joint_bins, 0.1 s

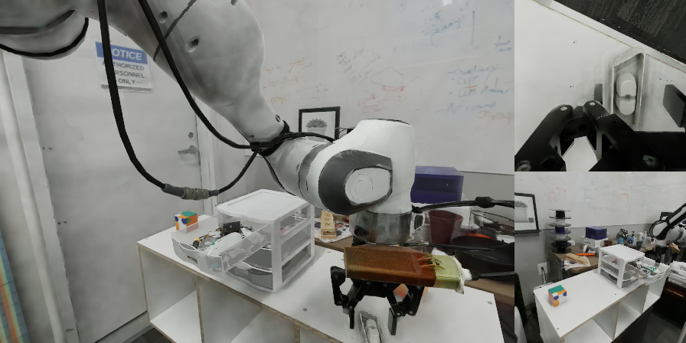R joints -18 47 -9 -89 9 134 -57, 630 -294 27, -3 1 -100, -44 90 2, 62. Camera 224 -394 381, 75 63 -19, 64 -77 -5

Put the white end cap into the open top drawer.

128 129 128 128 128 129 128 180
